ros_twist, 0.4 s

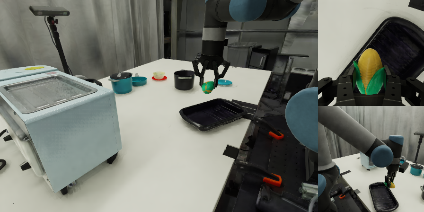R 399 -121 123, -1 3 -100, -98 -22 0, 37. Camera 187 496 348, 52 -72 -45, -82 -58 -3

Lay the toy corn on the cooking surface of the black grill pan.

twist: {linear: {x: -0.026, y: 0.015, z: -0.006}, angular: {x: 0.00, y: 0.00, z: 0.00}}
gripper: {position: 0.000}
